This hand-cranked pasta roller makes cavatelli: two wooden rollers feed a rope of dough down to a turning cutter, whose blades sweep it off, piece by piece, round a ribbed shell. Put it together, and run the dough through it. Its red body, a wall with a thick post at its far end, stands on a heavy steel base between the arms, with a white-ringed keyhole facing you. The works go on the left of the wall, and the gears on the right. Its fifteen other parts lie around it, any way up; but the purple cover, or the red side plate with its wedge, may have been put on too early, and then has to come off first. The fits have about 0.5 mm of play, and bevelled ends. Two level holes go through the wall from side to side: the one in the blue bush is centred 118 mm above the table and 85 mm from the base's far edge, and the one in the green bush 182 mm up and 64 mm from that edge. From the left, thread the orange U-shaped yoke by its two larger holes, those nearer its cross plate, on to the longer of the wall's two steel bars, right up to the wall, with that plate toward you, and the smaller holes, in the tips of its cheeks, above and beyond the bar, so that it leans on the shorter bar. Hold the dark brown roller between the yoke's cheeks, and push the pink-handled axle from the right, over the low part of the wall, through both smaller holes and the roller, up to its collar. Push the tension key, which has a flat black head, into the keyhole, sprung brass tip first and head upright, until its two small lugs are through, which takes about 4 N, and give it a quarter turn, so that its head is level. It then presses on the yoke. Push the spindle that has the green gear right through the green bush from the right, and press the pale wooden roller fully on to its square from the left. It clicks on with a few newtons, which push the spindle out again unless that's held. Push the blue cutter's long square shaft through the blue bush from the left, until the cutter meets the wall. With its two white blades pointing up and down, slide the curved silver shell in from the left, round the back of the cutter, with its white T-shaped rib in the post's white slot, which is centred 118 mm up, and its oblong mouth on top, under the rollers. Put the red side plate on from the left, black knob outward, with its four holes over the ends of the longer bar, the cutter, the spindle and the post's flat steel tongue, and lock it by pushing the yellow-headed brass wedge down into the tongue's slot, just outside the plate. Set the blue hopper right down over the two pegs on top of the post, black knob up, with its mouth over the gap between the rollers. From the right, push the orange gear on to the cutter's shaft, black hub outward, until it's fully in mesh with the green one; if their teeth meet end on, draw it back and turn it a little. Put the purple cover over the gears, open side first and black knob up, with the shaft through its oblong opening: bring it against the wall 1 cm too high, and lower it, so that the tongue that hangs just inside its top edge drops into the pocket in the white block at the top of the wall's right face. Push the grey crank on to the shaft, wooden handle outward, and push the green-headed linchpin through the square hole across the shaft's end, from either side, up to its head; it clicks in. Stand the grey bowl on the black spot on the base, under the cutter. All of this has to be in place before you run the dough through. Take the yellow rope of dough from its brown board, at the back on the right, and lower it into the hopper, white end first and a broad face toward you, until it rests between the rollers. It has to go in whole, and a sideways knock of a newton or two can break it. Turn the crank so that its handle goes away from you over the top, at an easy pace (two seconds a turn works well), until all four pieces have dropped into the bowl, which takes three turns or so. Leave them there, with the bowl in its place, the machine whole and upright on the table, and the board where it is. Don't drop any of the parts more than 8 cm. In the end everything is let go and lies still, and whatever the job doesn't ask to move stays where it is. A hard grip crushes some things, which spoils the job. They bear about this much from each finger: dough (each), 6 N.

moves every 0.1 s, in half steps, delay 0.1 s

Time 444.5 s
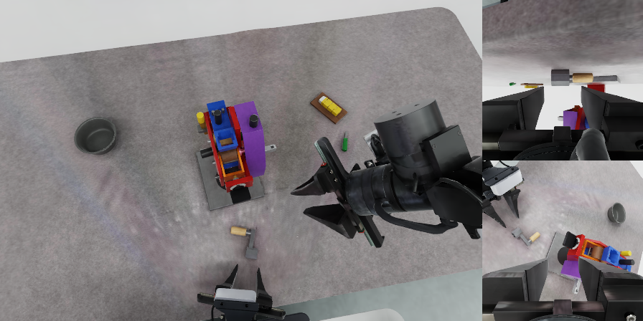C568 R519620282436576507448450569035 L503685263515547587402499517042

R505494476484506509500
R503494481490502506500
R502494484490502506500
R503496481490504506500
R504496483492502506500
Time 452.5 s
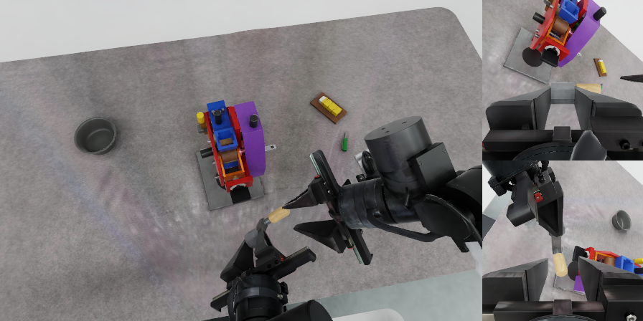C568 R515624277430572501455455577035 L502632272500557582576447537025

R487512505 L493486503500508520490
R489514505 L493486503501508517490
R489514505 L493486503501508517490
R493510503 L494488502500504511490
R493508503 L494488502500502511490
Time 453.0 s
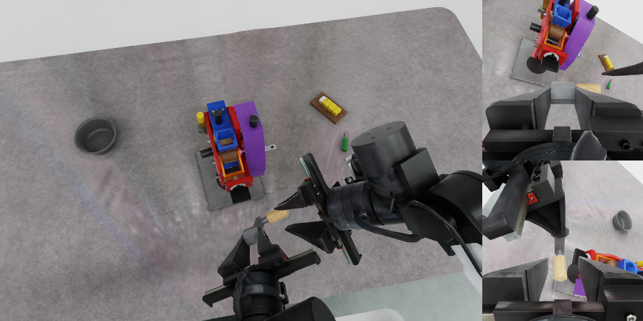C568 R513626277430571501455455577035 L501629273499557582585458531025

R491510504 L494490502501504513490
R493508505 L494492502501504508490
R497504503 L496492502
R499504503 L496492502
R499504503 L498494501
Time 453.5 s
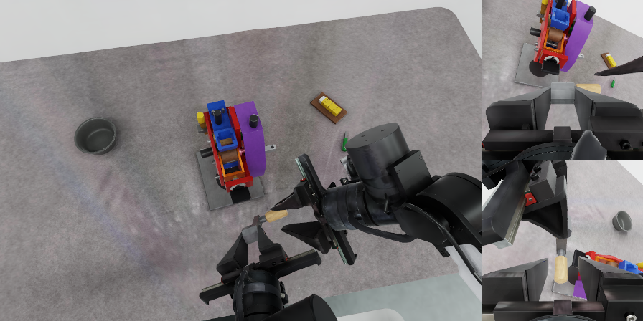C568 R512627277430571501455454577035 L500629273498557582589463528025

R499504503 L498494501
R499504503 L498496501
L498496501
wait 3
R496504502
R492510501
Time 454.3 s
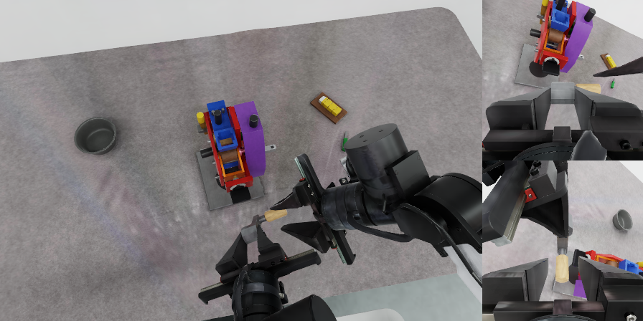C568 R511628278430572502456455577035 L500628273497557582588463528025

R483518501
R477522501497502499500
R484516502
R486514504
R488512503
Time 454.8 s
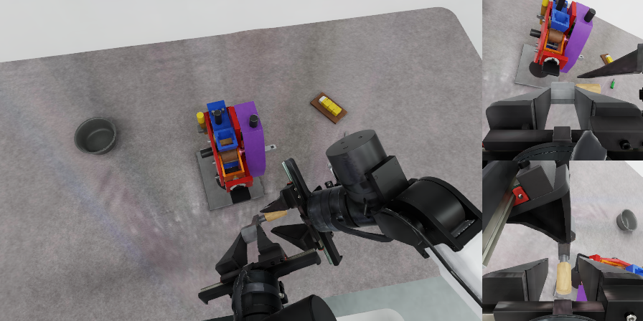C568 R508632278431572501455456578035 L500628274497557582588463528025

R486512502
R492508501
R492508501
R490510502
R490510502
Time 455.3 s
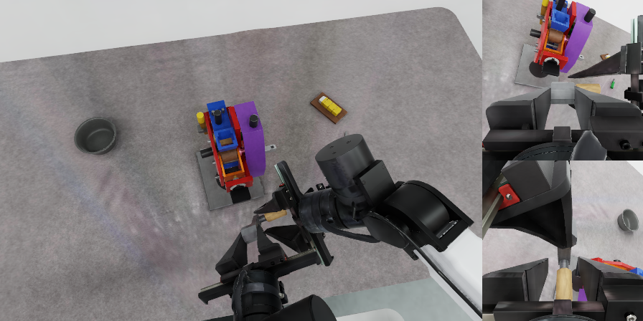C568 R505635278431572501456456578035 L500628274497557582588463528025

R493508503
R494506502
R496502502
hold
hold
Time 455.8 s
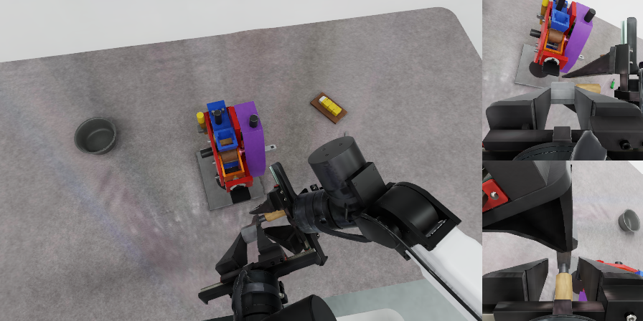C568 R504637278431572501456456578035 L500628274497557582588463528025

hold
R500500500501500502464
R500500500501500502464
R500498500500500500479
R499498498500500500486
R501500497500500500486
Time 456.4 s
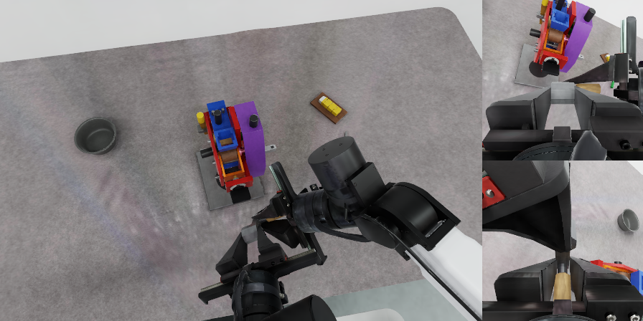C568 R504637278431572502456456578015 L500628273498557582588463528025

R499500498500500500486
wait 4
L500500500501498502514
L500500500501498502514
L500500500500500500511
L503504497
L503506497
L503506497
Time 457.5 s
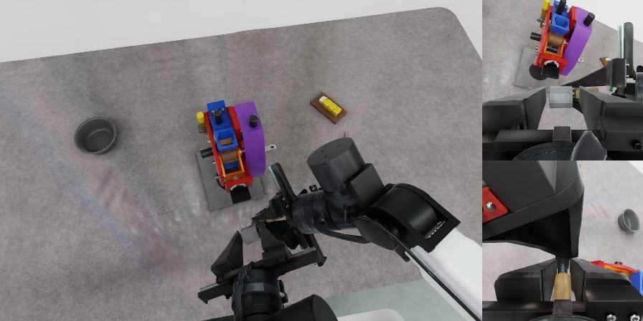C568 R504637278431572502456456578015 L500627274497556583588463529038

L503504497
L502502495
L501498493
L499492483
L500482474
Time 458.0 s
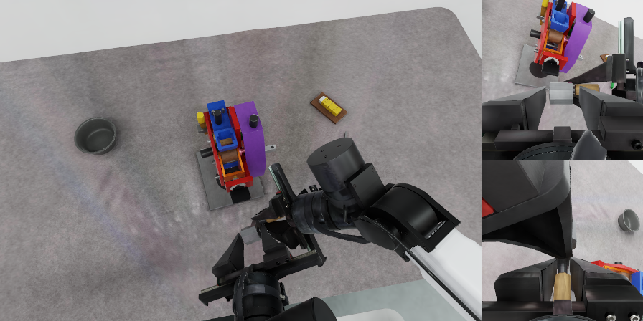C568 R504637278431572502456456578015 L500627272497557582589463528038

L499474466
L497468462
L496474469
L493482479
L494492492
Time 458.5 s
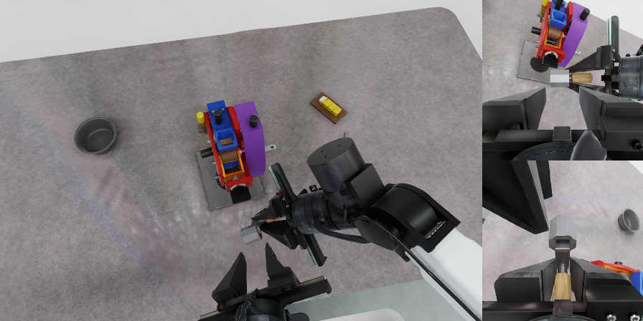C568 R504637278431572502456456578015 L501622265498557582589463528038

L497494497
L496496502
L496496502
L498494501
L498494501
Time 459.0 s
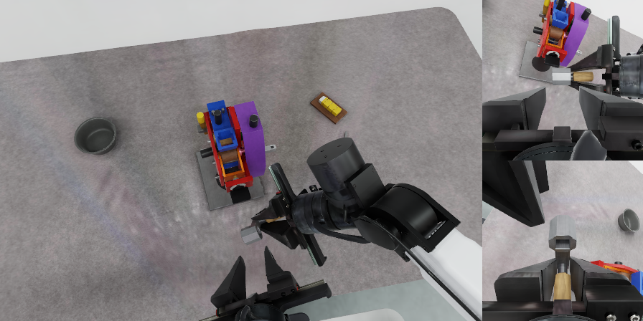C568 R504637278431572502456456578015 L501622264498557582589463528038

L498496501
hold
hold
R505506511502502504490 L485500500497498499500
R510512524504504509490 L470500501493498499500
R515518541509506516490 L445508503488498496500
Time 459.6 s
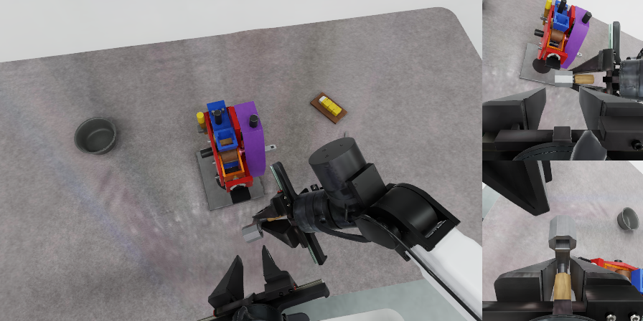C568 R505638279430572503458455579015 L499621264497557582588463529038

R516520554516508522490 L432514502482498494500
R513514553517506521490 L440514501484500494500
R512508556519504520490 L443518504484498494500
R513506562522504521490 L439524510482496492500
R516508565523504523490 L436524513482494492500
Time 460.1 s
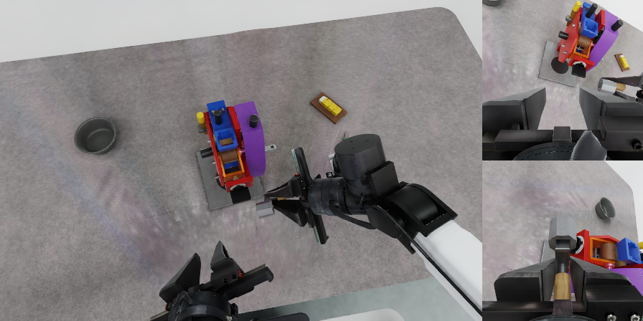C568 R509643292422560515471443577015 L483623266496566575584462538038

R516504569524502522490 L441528520484492492496
R517500571526500522490 L444532527484490494500
R516498569527498519490 L448530530486490493500
R514500566527496519490 L454528536487490495500
R514502566529494518490 L457528544487490495500
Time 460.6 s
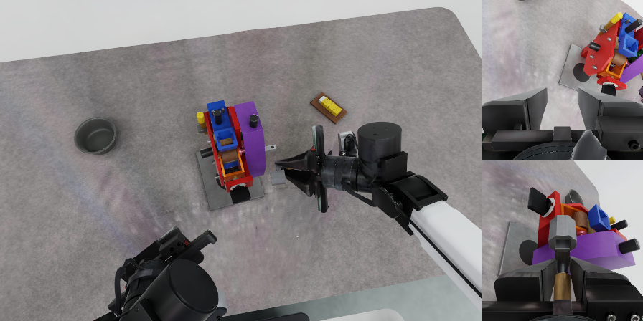C568 R515646308414544528484427567015 L467629272492574567577463551034

R513502564530494516490 L457530548490490496500
R513504562531492513490 L460530549490490496494
R512508560531490513490 L463530552492490497494
R511510558531488513490 L462530555492490497500
R506500534523492508490 L480516534496496495500
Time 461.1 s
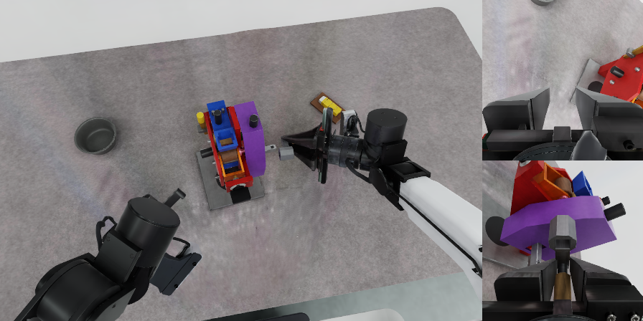C568 R519650324409528532491414551015 L455636284484580558570467564029

R505506528525490507490 L480514534497496497500
R506518536527488508490 L473522544497494497500
R510532546529488507490 L461532553495492498500
R505516528521490504490 L479520533
R501516517521490504490 L480518534499498498500
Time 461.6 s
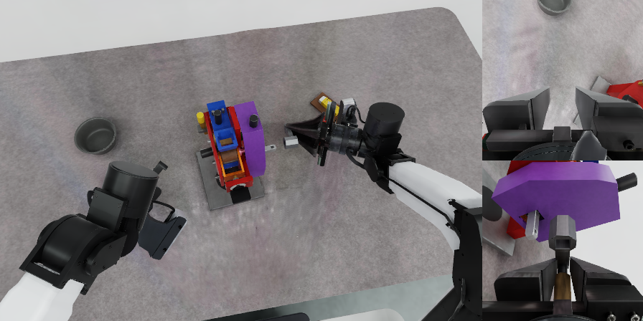C568 R522656334406517530494406535015 L446643294480582553564470571029

R499528518524486505490 L472526542499496498500
R500542522524486505490 L461536551497492499500
R501524513519490503490 L479522533
R493512503516494502490 L479522533499498498500
R487510499513494501490 L471530540497498499500
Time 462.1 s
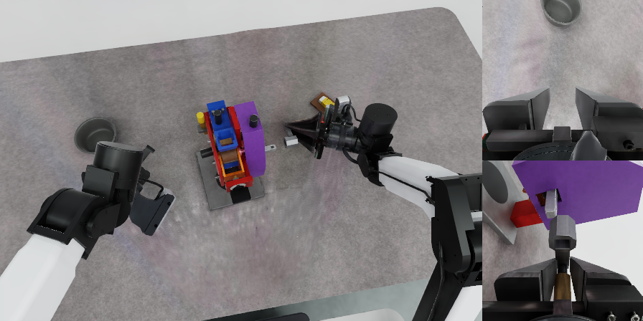C568 R522662338404511526495403522015 L439649302476583551560472575029

R482518499512492502490 L460542549496496500500
R487512499507494501490 L478528531
R490506498504496500490 L480528530499500498500
R490500496 L474538537500500500500
R489502494 L462548544498498501500
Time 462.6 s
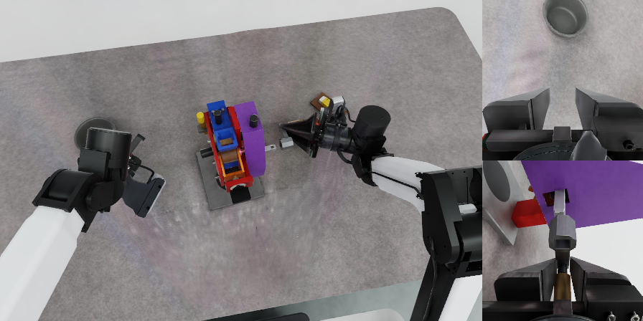C568 R519665338403510524495402518015 L430658310473584547557474578029

R492502497 L477530529
R496502500 L484526524500500500500
L486528523
L481534523498500501500
L484530518
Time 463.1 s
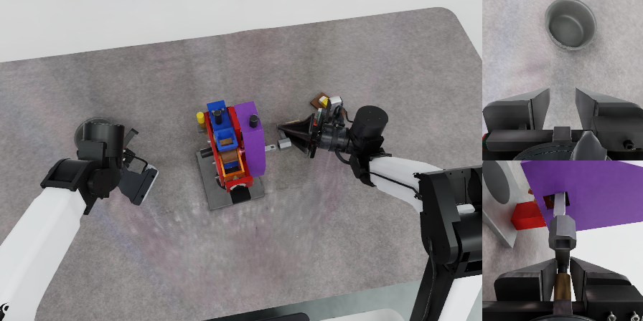C568 R518665338403510523495402518015 L424665316470584546555476580029

L489524515
L491514515
L494514511
L496514510499502498500
L496514510
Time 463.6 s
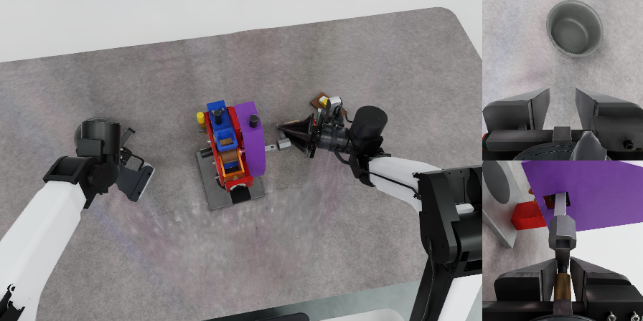C568 R518665338403509523495402518015 L421669318469584545555477580029

L495516509
L495514509499502498500
L499510507
L502508504
L502504504
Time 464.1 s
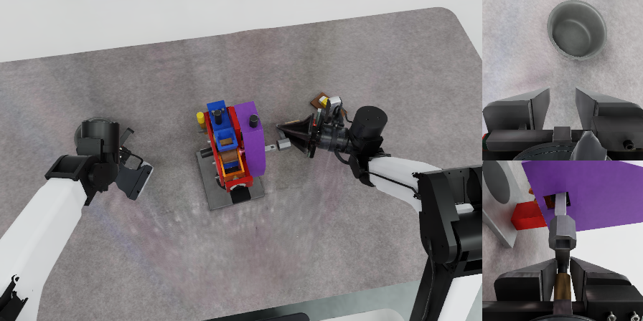C568 R518665338403509523495402518015 L420671319469584544555478581029

L503504503
L503504503
L503504503
L502504504
L501502502
hold
